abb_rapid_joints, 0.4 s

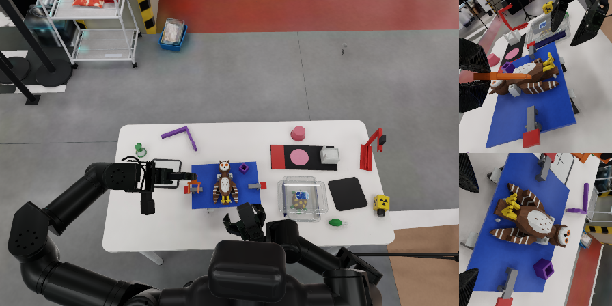R joints -12 -33 50 -137 -67 48 -69, 356 -12 111, 72 22 -66, 35 -94 7, 95. L joints 73 110 66 -105 -54 -41 5, 449 154 216, 24 -72 -65, 34 69 -64, 9. Camera 1 41 1280, 45 -2 -89, -3 -100 1
T_ROB_R: MoveAbsJ [-12.1,-33.1,49.6,-136.7,-66.7,48.4,-68.7], vmax, fine, tool0;
T_ROB_R: g_MoveTo 94.6;
T_ROB_L: MoveAbsJ [73.3,109.8,65.7,-104.6,-53.9,-41.5,4.7], vmax, fine, tool0;
T_ROB_L: g_MoveTo 8.8;

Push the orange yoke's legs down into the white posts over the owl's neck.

T_ROB_R: MoveAbsJ [-12.2,-33.0,49.6,-136.6,-66.8,48.5,-68.6], vmax, fine, tool0;
T_ROB_L: MoveAbsJ [79.6,109.4,65.6,-107.1,-72.0,-26.0,20.7], vmax, fine, tool0;
T_ROB_L: g_MoveTo 0.0;
